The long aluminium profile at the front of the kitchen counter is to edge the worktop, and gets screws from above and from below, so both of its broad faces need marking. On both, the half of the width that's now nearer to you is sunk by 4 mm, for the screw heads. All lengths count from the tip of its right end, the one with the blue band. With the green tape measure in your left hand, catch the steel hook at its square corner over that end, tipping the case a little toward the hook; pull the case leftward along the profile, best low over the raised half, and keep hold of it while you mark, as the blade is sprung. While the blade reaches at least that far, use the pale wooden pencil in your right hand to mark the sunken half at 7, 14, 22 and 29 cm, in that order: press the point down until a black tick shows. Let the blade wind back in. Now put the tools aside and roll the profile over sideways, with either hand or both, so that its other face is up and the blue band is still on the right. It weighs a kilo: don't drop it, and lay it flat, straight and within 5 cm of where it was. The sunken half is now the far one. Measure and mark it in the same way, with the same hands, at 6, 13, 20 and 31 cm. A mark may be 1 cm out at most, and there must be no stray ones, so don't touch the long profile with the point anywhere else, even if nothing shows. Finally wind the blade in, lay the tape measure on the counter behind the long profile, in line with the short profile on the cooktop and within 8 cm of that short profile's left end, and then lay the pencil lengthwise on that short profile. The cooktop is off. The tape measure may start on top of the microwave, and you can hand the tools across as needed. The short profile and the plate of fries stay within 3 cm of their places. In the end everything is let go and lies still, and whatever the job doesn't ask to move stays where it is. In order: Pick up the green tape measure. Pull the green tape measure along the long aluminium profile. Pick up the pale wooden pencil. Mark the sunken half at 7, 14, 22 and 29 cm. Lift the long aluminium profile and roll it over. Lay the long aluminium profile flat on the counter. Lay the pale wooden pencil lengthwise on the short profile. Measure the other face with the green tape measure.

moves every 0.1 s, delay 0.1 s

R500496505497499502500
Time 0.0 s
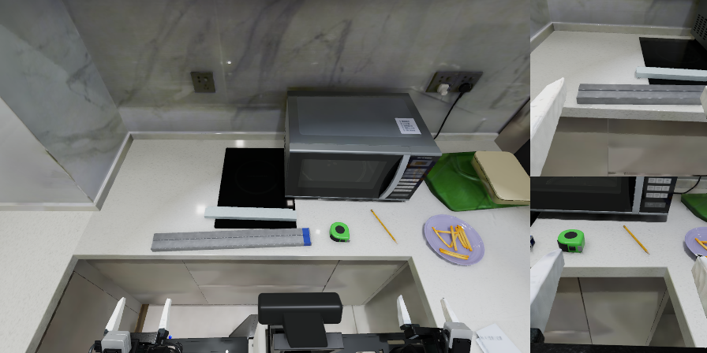C550 R599674302504504600600501496101 L433666296501496600600501499101

R499490510494499504500
R494487529485497506500
R492485545478497507500
R487496560473498507500
R480503574470498506500
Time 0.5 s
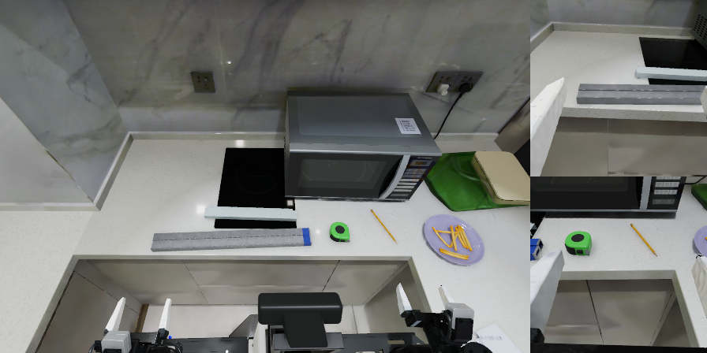C550 R598668309502514599600506497101 L433666296501496600600501499101

R467517583470496504495
R458529590469497502495
R450545592469497500495
R442558594469498498500
R437574590470498496500
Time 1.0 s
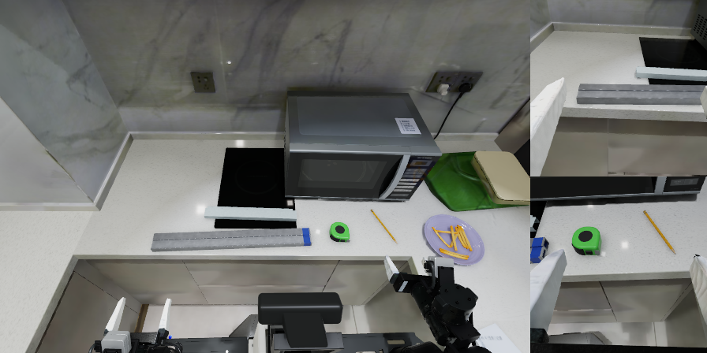C550 R593668327499535594599511497098 L433666296501496600600501499101

R432588586470498494500
R430600576472498492500
R430609568473498491500
R437604554477499491500
R446597542480499492500
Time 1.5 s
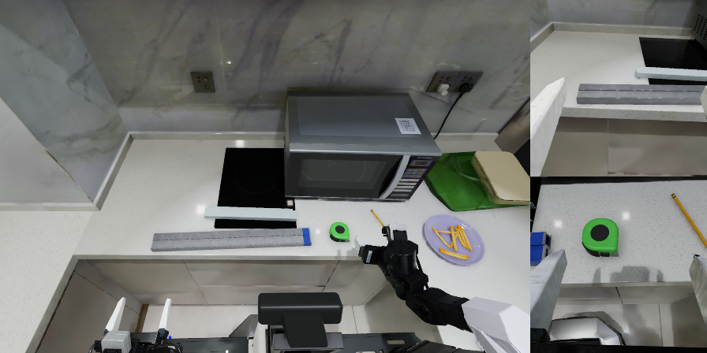C550 R580681346499552585600508496097 L433666296501496600600501499101

R458581528484499493500
R470562516488499494500
R483541507491499495500
R494520501495499497500
R498505501
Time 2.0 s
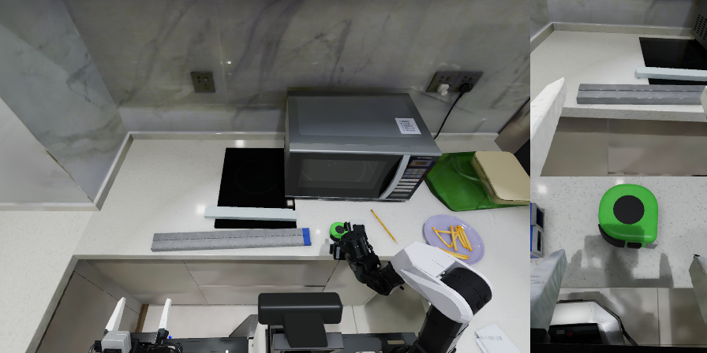C550 R568703354503565576600499497097 L433666296501496600600501499101

R498501501
hold
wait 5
R500505506
R500510511
R501521519500499500500
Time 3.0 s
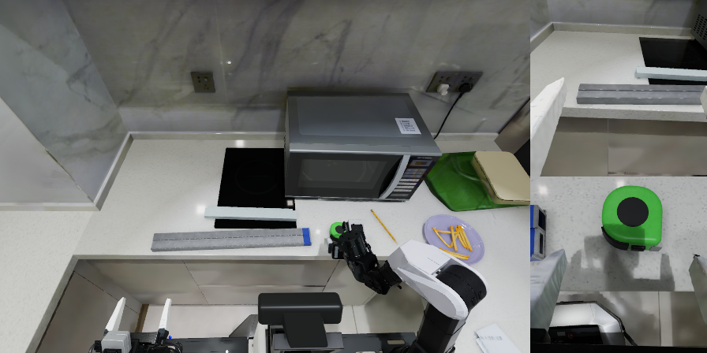C550 R567703355502564577600500497097 L433666296501496600600501499101

R503529524
R505533524
R505532520497500499500
R504527517497500499500
R504523516
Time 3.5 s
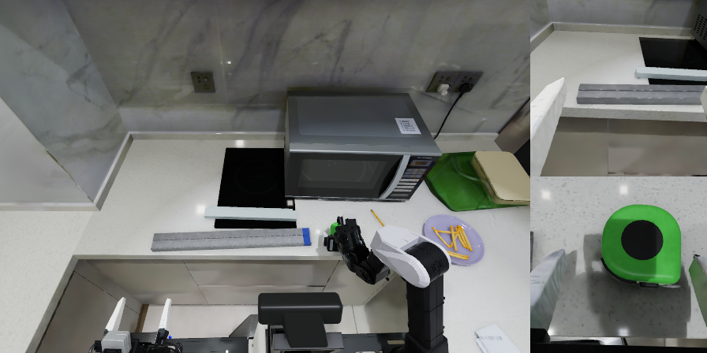C550 R566713366501563578600501498097 L433666296501496600600501499101

R504516512
R504512507
R503507503499500499460
R502504501499500500460
R502501501500500500460
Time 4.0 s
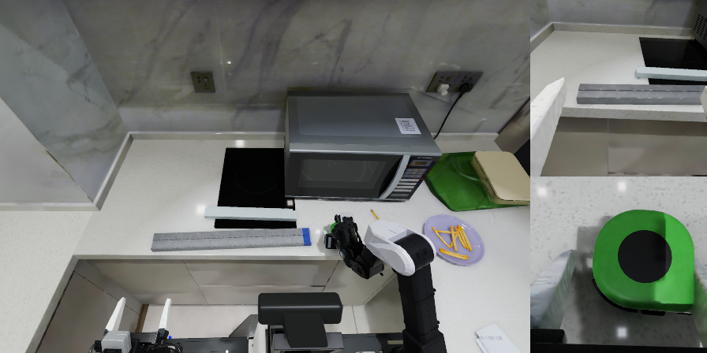C550 R567718370502564577600500498075 L433666296501496600600501499101

R501500500500499500460
R501498500499499500460
R502494499500500500460
R502485498
R501478497
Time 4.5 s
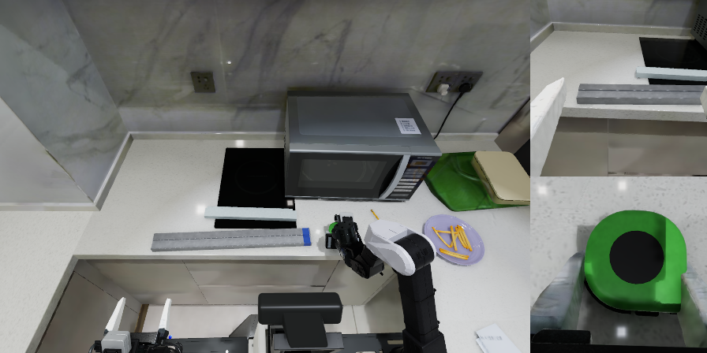C550 R567718370501565576600500498066 L433666296501496600600501499101

R500470498
R498465501503500502490
R498469502504500502490
R497475503504500502490
R498484502503500501490
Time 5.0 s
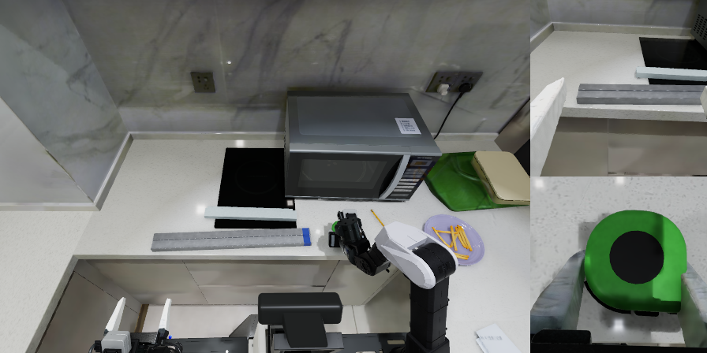C550 R568711367502567574600499498066 L433666296501496600600501499101

R498489502
R498492502
R498493503
R499493503
R499493502
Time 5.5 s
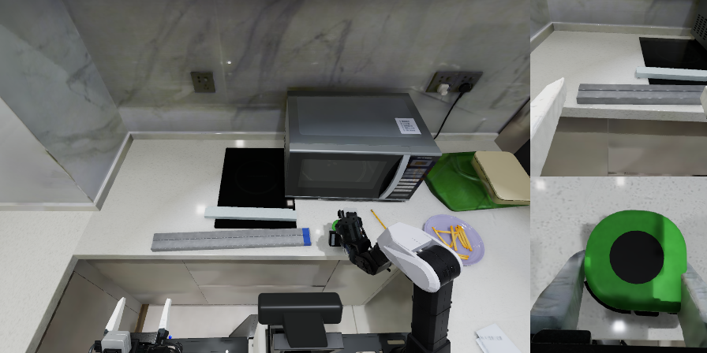C550 R568709367502567575600499498066 L433666296501496600600501499101

R499494502
R499496501
R500498501
hold
hold
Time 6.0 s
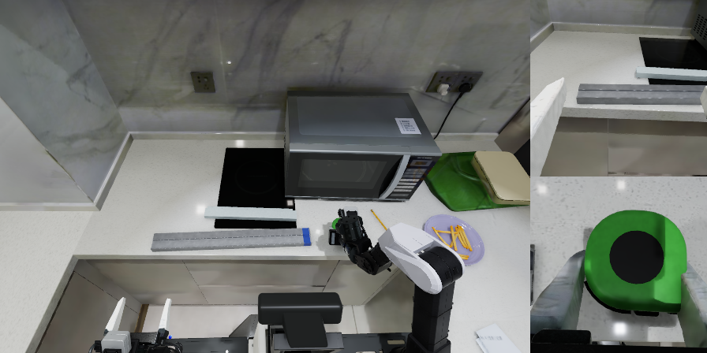C550 R567707368502565576600500498066 L433666296501496600600501499101

hold
R498499500500496502490 L504494501499502503500
R495498500499492503490 L508487502498505505500
R492497500498485506490 L518472508497511511494
R490495500497480508490 L527460513496517516494
R489493500497477510490 L531453522495520519492
R489491501497475511490 L534452527496521519495
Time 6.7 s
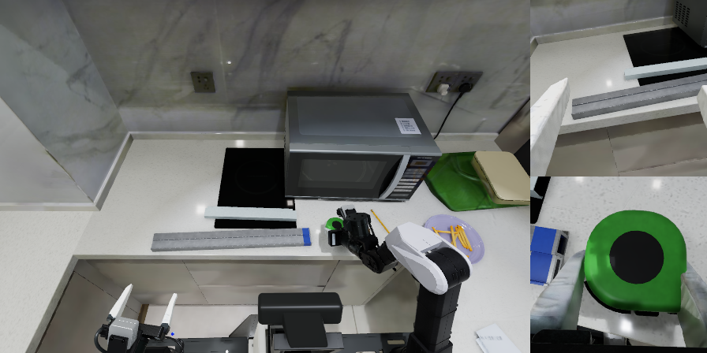C550 R561706367476567570597510524066 L440655300517503598597518482095

R489490503497475512490 L538456533497523518492
R489491504497475512490 L536459538499521518494
R488493503497475511490 L538467543500523517492
R488496503496475511490 L539472546501523515495
R487498502495474511490 L539481549502522514493
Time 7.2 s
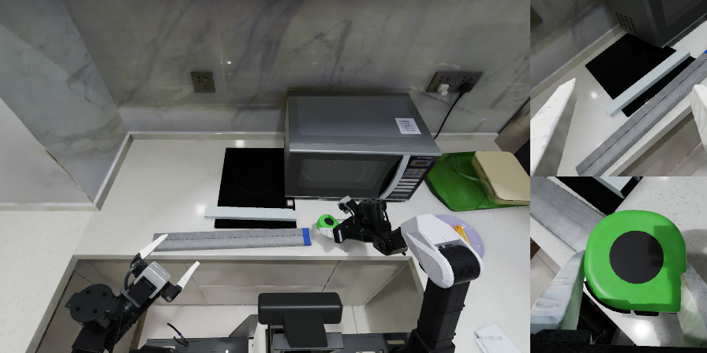C550 R552700366434560545570530564066 L458636317551517584571546447083

R487498503495474511490 L541485550503523513495
R488499502494476510490 L543494550503523512492
R488501502494477510490 L543500551504523511494
R491503502494483508490 L544509549505523509492
R495506503495489505490 L544514549505522508495
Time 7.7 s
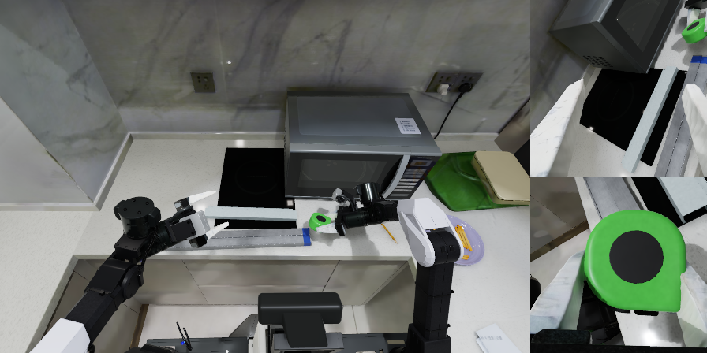C550 R544696366413548508530542586066 L477632340576526560534563430072

R499507501496495503490 L545522545506522506492
R500505500496499502490 L545526543506522505494
R501504499 L543535538506522504493
L542538536506521503500
L541545530506520502500
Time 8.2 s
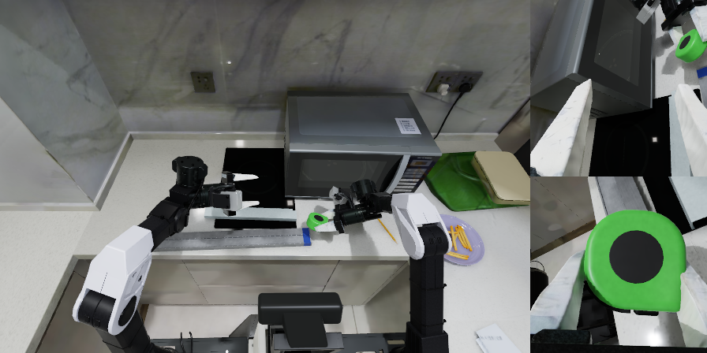C550 R543697366411546500523545586066 L498643360591529530500573432061

L540547527507520501500
L538552521507520500500
L536554518506519499500
L533558512506518498500
L531559509506518497500
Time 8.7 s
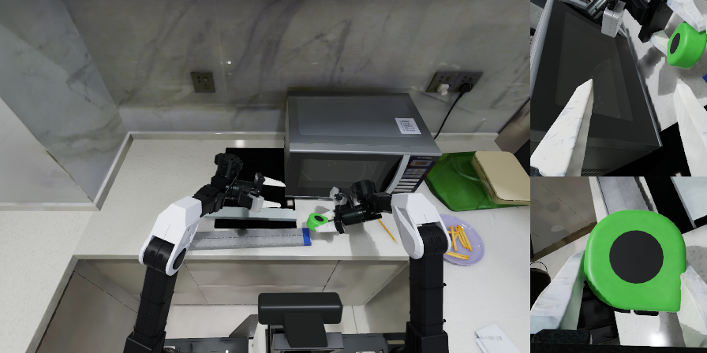C550 R543697366411545500523546586066 L515666371596527502478581446060

L527558504505517496500
L524557501505515496500
L517543498503511497500
L511528498502507498500
L505511499502503498500
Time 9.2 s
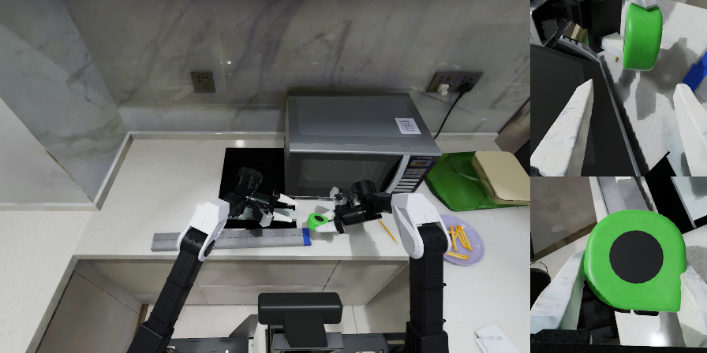C550 R543697366411545500523547585066 L526692372595523480471586459060

L502501500
hold
hold
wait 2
L506501498
L512502496
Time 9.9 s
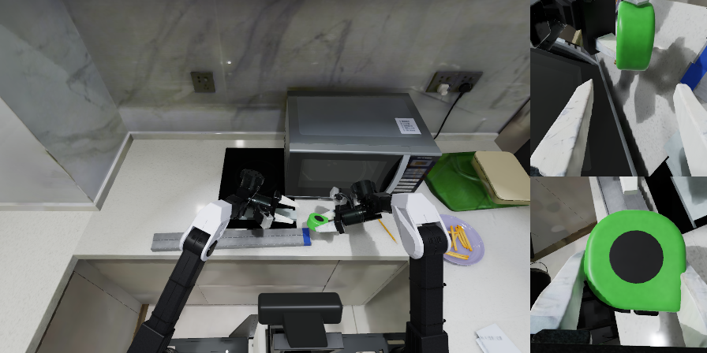C550 R543697366411545500523547585066 L527693372595521479472588461060

L523505493500501501500
L530508491
L530508492
L526507493
L521505495
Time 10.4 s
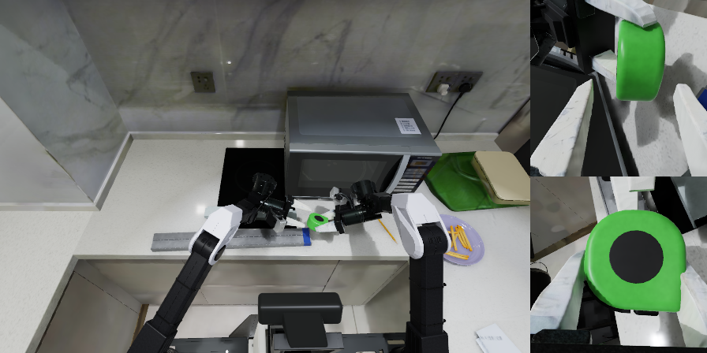C550 R543697366411545500523547585066 L538695369595522478471587460060

L518504496
L513503498
L510503499
L505501500500500500460
L502501501500500500460
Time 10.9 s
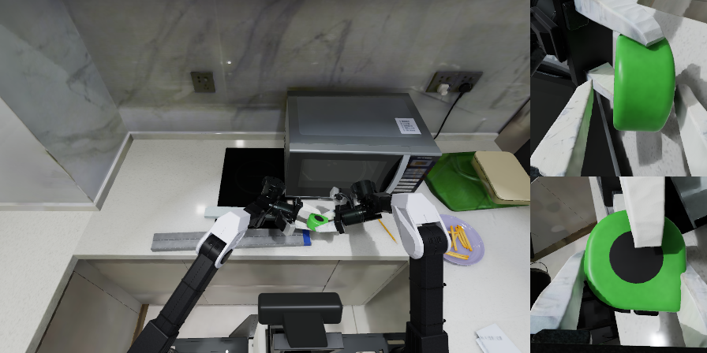C550 R543697366411545500523547585066 L544696367595522477471587461053

L500500501500500500460
L500500501500500500467
L500500501500499500466
L501500501501499500466
hold
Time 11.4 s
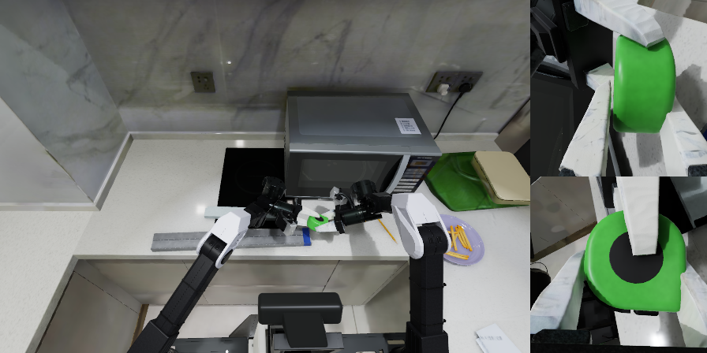C550 R544697366411545500523547585066 L544696367595522477471587461034

hold
R500500501500500500519
R500501502500500500519
R500501503501500500517
R501503503 L500499498
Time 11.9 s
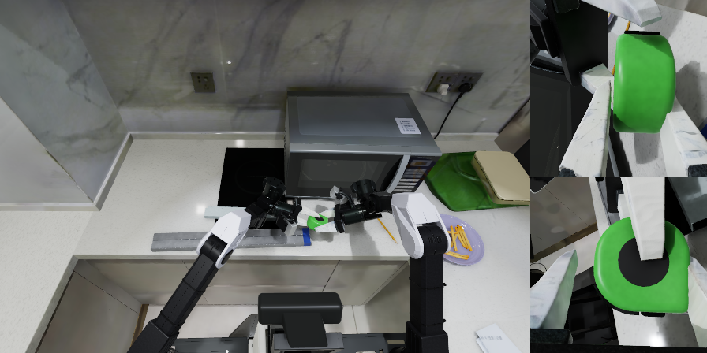C550 R543696367410544500523546586081 L544698368595523480470587460034

R506501502 L500495499
R511500502 L500495500
R524497503 L500496500
R533494504499502498500 L500497500
R541494495499506495484 L499498501497498500490
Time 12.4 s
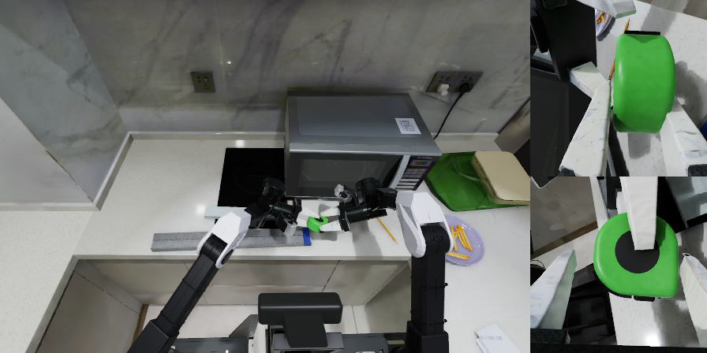C550 R548694367410544500522544587082 L544698368595523479470587460034

R544495484500509492484 L499500501494496502490
R547494466500512489464 L497503501487491505490
R548490457502514486473 L496505501480488508490
R548490456504515485469 L495505500477486509490
R547489460505516485482 L496505500476485509490
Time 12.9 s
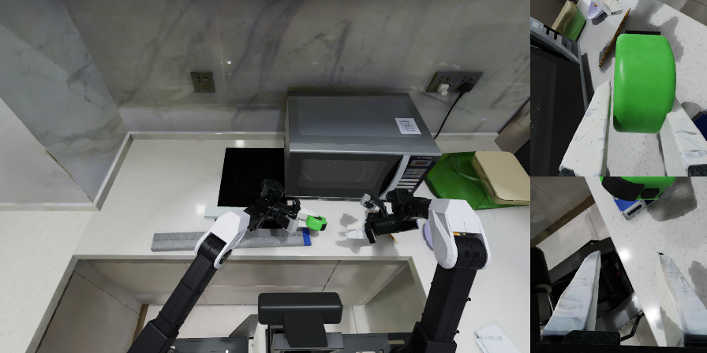C550 R569694356420558513542541581041 L543698368596525486472573438034

R547495473504516486489 L496505499477485509490
R547500483504517486500 L496506499477485510490
R547507500503518486500 L495505499476485510490
R547513508502518486500 L495505499476484510490
R547519523502518486500 L495505500476484510490
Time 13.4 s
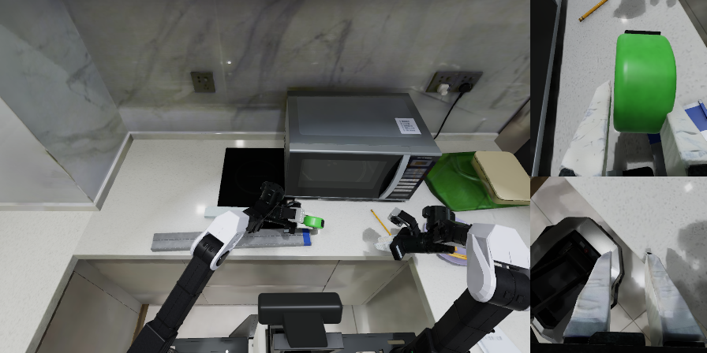C550 R591695349442573536570522568028 L541701369593537499485536408034

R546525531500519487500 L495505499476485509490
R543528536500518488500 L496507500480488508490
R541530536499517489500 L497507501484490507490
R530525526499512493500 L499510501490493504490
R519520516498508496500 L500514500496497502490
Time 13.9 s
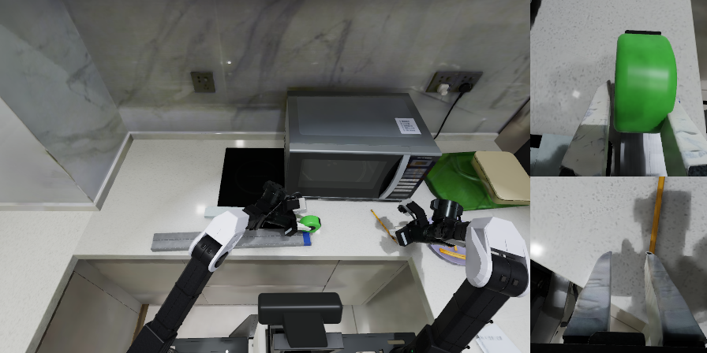C550 R612704366472580553590502544028 L539703369587550504504502400034

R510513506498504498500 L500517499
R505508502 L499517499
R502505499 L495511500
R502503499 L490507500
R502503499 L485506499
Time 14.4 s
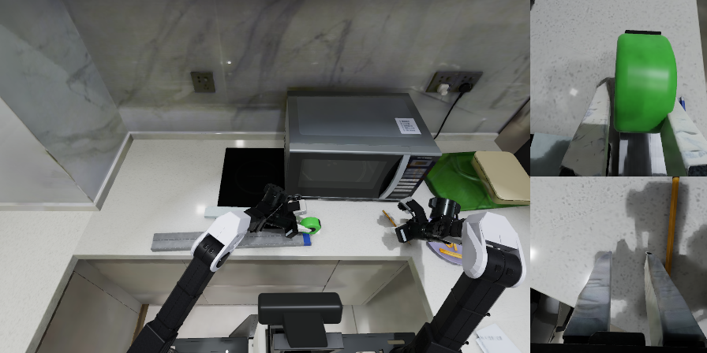C550 R615707369476581553592501540028 L539706369587549505505501400034

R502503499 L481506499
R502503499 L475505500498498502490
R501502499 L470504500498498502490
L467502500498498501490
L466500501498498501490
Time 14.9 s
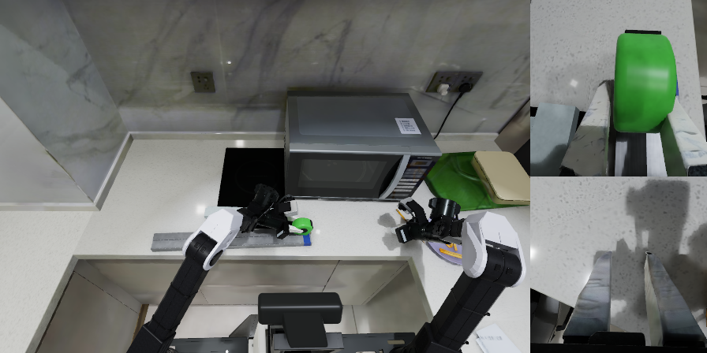C550 R615708369476581553592501540028 L531705367587549504504501400034

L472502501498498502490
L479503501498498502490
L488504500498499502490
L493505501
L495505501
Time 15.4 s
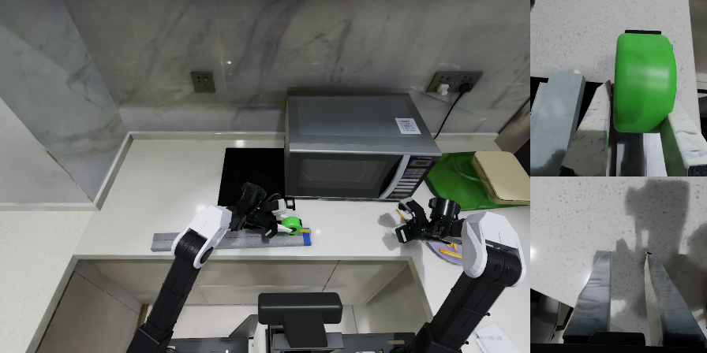C550 R615708369476581553592501540028 L523704367587550504504501400034

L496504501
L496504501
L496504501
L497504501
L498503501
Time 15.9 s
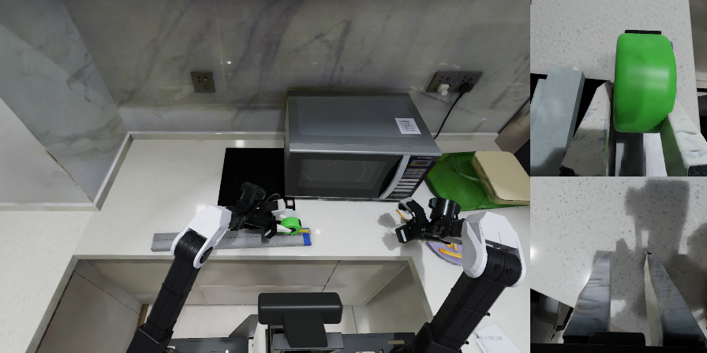C550 R615708369477581553592501540028 L522704367586550504504500400034

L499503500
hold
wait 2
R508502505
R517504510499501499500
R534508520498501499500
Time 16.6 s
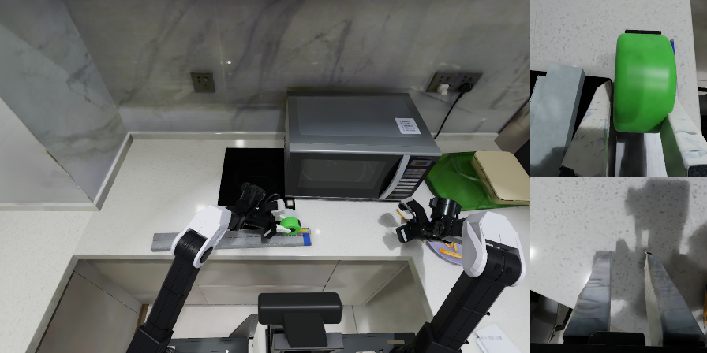C550 R617708370477582553592500539028 L522705367586551504505500400034

R545512526497501500500
R543520527497502500500
R533527524497502501500
R514529515497500501500
R503527509
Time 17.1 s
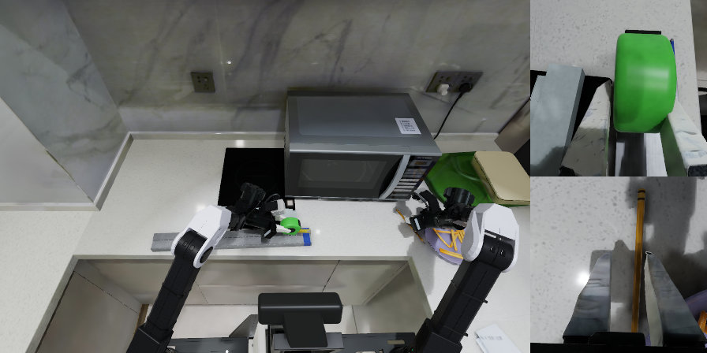C550 R634713382480583552593499537028 L522705367586551504505500400034

R497520504
R496516503
R496510503
R495507502
R495504501500499501473
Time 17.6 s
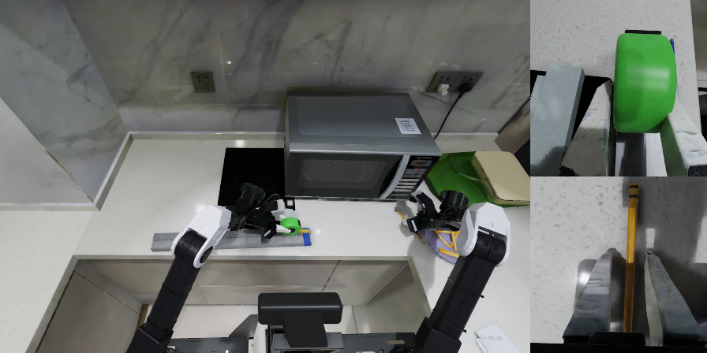C550 R635720384480584551593500537028 L522705367586551504505500400034

R496502501500499501473
R496501500500499500486
R497500500500499500495
R491499499500499501495
R487497497499500501495
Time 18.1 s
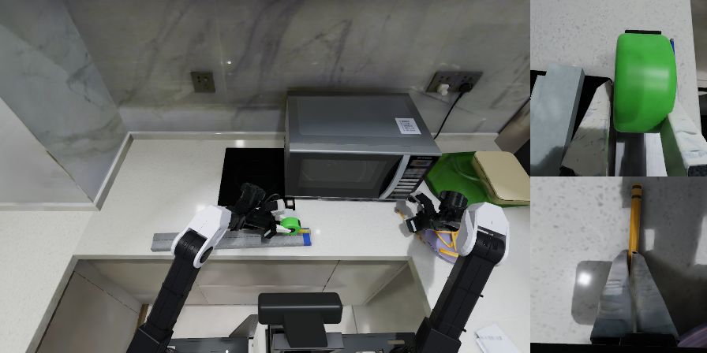C550 R635721384480583551593499537006 L522705367586551504505500400034

R479491488
R473485480
R471480472
R473475471
R481476478503499499495
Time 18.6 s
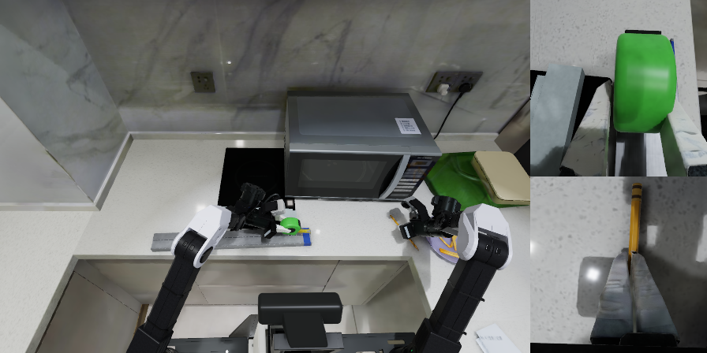C550 R625719375478585548593503537006 L522705367586551504505500400034

R487480486503499499495
R493487494
R496493499
R498495501
R498497501
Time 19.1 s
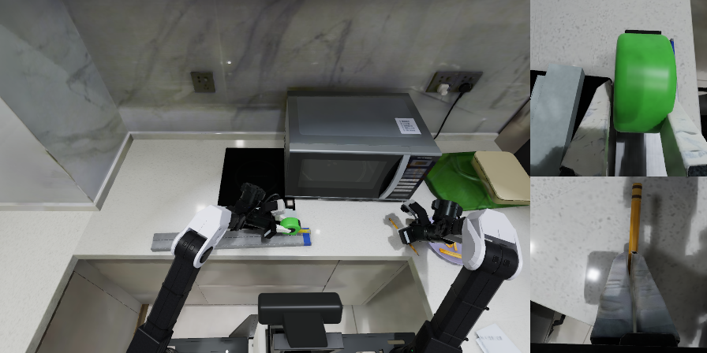C550 R621714369478584550593501538006 L522705367586551504505500400034

R498497501
R498497501
R499498501
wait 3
R492498500500496499495
R485497500500493499495
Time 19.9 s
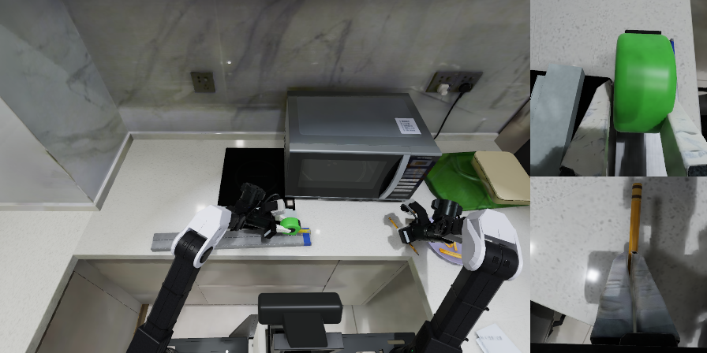C550 R620713370478584550592501538006 L522705367586551504505500400034

R467494500500485500495
R453492500499478500495
R442489501499473499495
R438486504500471499495
R437487503501471500495
